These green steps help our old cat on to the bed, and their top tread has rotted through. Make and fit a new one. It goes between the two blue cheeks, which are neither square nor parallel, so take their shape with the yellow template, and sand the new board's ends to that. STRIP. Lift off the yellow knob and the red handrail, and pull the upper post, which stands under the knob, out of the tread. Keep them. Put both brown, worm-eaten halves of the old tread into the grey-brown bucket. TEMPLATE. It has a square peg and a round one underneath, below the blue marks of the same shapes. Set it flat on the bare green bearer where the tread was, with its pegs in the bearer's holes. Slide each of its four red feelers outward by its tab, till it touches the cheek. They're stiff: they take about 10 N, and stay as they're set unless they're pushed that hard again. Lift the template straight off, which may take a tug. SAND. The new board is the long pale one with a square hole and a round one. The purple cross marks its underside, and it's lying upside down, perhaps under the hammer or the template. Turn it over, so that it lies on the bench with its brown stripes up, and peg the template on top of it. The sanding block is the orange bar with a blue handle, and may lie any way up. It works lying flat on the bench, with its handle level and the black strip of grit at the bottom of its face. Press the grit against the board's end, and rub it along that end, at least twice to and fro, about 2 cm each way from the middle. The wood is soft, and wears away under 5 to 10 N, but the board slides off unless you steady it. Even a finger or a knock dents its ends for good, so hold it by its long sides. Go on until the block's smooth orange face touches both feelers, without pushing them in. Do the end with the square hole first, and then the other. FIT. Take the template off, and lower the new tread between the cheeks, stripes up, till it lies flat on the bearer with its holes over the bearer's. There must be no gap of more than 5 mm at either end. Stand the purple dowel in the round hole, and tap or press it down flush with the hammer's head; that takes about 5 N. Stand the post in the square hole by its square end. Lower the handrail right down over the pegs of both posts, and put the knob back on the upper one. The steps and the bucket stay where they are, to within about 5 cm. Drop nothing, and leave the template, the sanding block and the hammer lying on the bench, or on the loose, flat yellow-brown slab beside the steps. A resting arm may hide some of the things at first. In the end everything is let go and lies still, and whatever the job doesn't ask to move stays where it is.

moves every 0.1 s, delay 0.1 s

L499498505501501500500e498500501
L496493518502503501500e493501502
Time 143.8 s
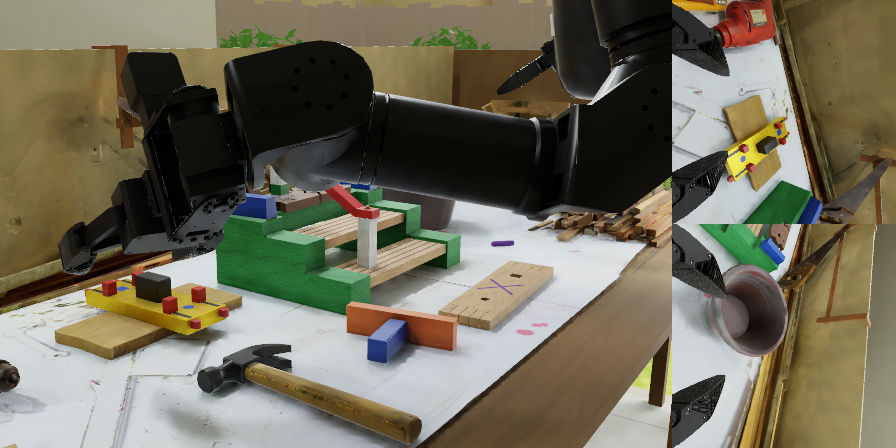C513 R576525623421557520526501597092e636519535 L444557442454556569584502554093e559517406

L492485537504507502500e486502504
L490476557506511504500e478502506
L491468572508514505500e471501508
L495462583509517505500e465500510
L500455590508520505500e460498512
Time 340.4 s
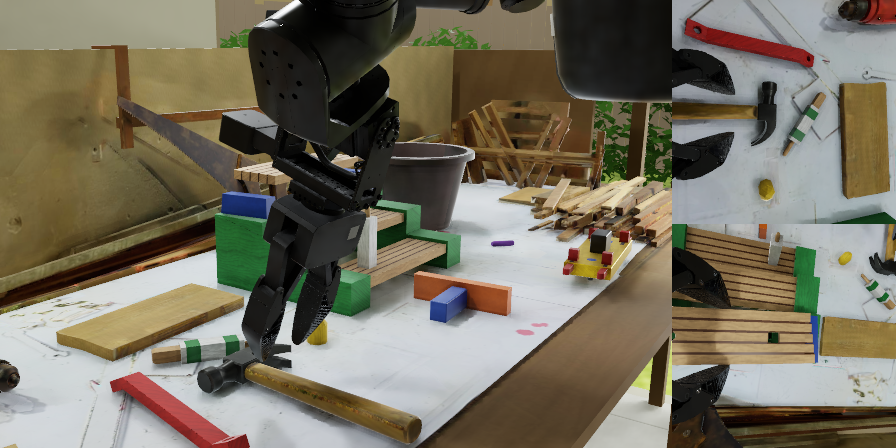C513 R486549545482596480416496554070e576474574 L485576430473594521562500579049e514445368

R504504499498504497490e499503497
R501501498e499501498
hold
hold
hold
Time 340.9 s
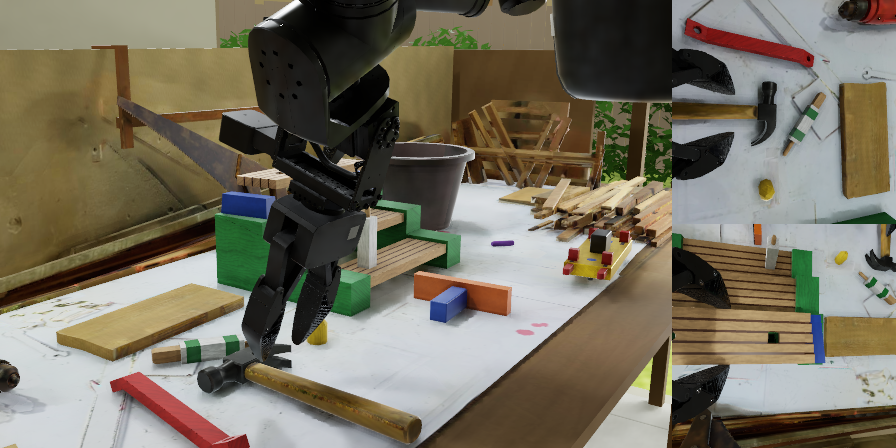C513 R488551544485597479419500559070e575475573 L485576430473594521562500579049e514445368

hold
R499503499501500500490
R498506499
R499507500
R500507501
R500507500
R500507500
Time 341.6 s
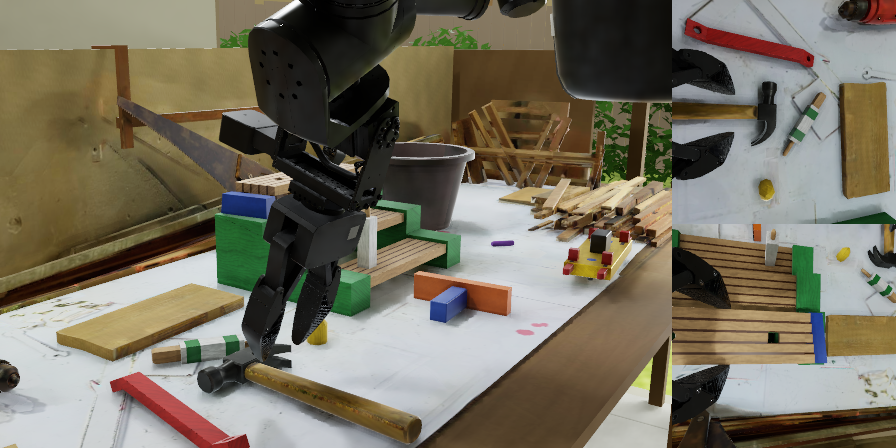C513 R488553544485597480419500559070e575476572 L485576430473594521562500579049e514445368

R500507500
R500504500
R500504499
R500505500
R500506500
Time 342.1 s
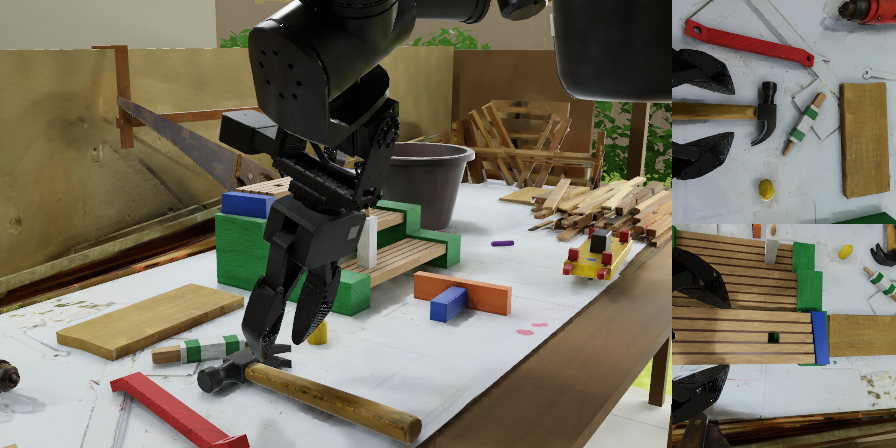C513 R488556544485597480419500559070e575477571 L485576430473594521562500579049e514445368

R500505500
R500505500
R500503500
R500504500
R500505500
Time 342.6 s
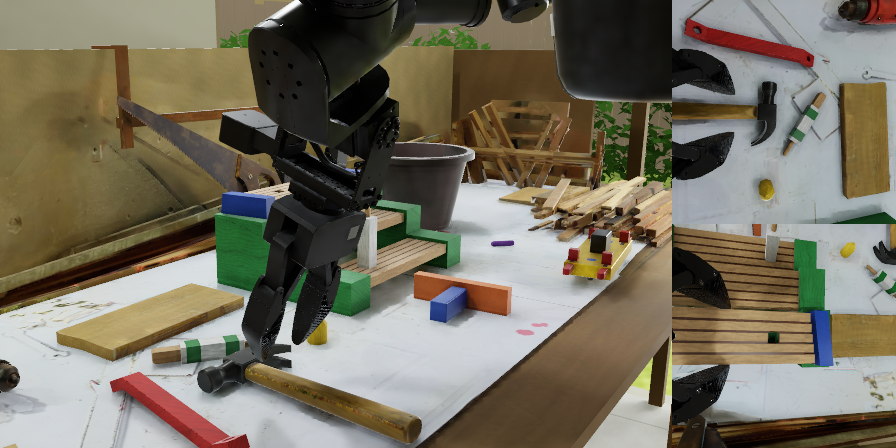C513 R488558544485597480419500559070e575478571 L485576430473594521562500579049e514445368

R501505500
R500505500
R500505500
R500504500
R500502500
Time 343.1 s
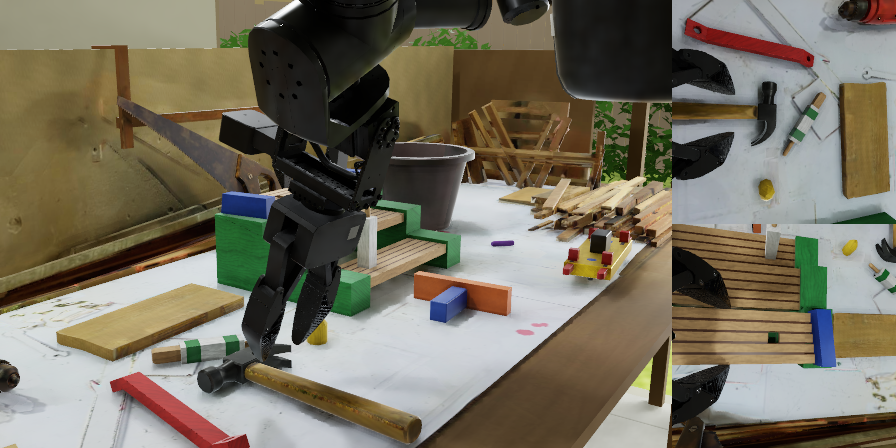C513 R488560544485597480419500559070e575479570 L485576430473594521562500579049e514445368

hold
hold
hold
R500501500501500500518
R500500500501500500518
R500500500500500500515
